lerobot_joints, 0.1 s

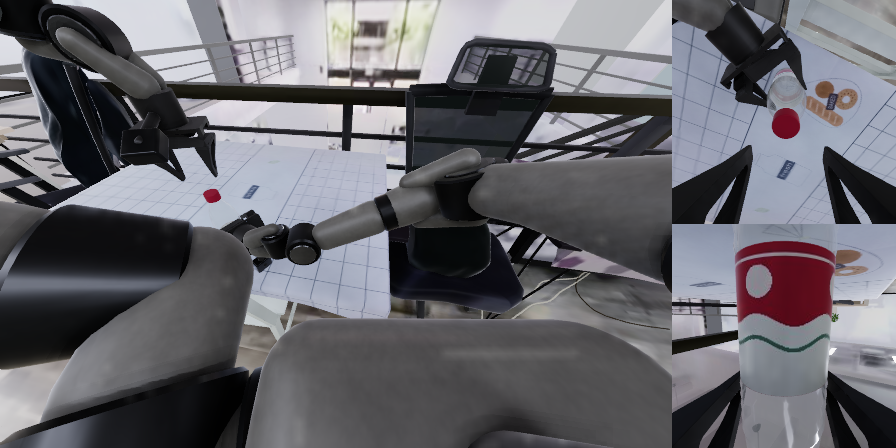R joints -66 -6 -96 -93 -106 10 -45, 395 334 114, 61 74 -29, -78 63 -1, 61. L joints -10 126 16 -110 26 -75 -79, 396 335 270, 0 1 -100, -25 97 1, 57. Torso joints 499. Base. Camera 67 60 470, 69 0 -73, 0 -100 0
{"right_j1.pos": -66.1, "right_j2.pos": -6.3, "right_j3.pos": -96.3, "right_j4.pos": -92.6, "right_j5.pos": -106.0, "right_j6.pos": 10.1, "right_j7.pos": -44.8, "right_grip.pos": 68, "left_j1.pos": -9.7, "left_j2.pos": 125.8, "left_j3.pos": 16.2, "left_j4.pos": -109.9, "left_j5.pos": 25.6, "left_j6.pos": -75.3, "left_j7.pos": -79.1, "left_grip.pos": 63, "t1.pos": 498.8, "forward.pos": 0.0, "left.pos": 0.0, "turn_left.pos": 0.0}

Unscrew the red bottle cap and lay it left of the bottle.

{"right_j1.pos": -66.2, "right_j2.pos": -6.1, "right_j3.pos": -96.3, "right_j4.pos": -92.8, "right_j5.pos": -105.5, "right_j6.pos": 9.6, "right_j7.pos": -44.6, "right_grip.pos": 24, "left_j1.pos": -9.6, "left_j2.pos": 125.7, "left_j3.pos": 16.3, "left_j4.pos": -110.2, "left_j5.pos": 25.1, "left_j6.pos": -75.3, "left_j7.pos": -78.8, "left_grip.pos": 62, "t1.pos": 498.8, "forward.pos": -0.1, "left.pos": 0.0, "turn_left.pos": 0.0}
